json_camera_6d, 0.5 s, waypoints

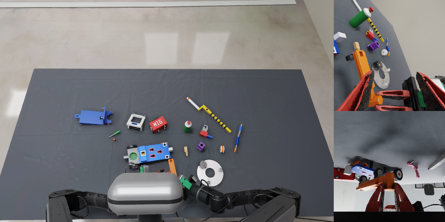R 49 341 1070, -68 -14 72, -55 75 -38, 18. L -5 280 1020, 77 -46 44, 46 -9 -88, 56. Camera 1208, 2 -45 -89
{"right": {"position": [0.049, 0.341, 1.070], "rotation": [0.488, 0.651, 0.582, -0.548, 0.747, -0.376], "gripper": 0.018}, "left": {"position": [-0.005, 0.280, 1.020], "rotation": [-0.447, -0.883, -0.143, 0.457, -0.088, -0.885], "gripper": 0.056}}

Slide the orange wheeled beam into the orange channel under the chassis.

{"right": {"position": [0.038, 0.351, 1.095], "rotation": [0.547, 0.663, 0.511, -0.559, 0.744, -0.367], "gripper": 0.001}, "left": {"position": [-0.014, 0.269, 1.025], "rotation": [-0.357, -0.913, -0.199, 0.490, -0.002, -0.872], "gripper": 0.060}}
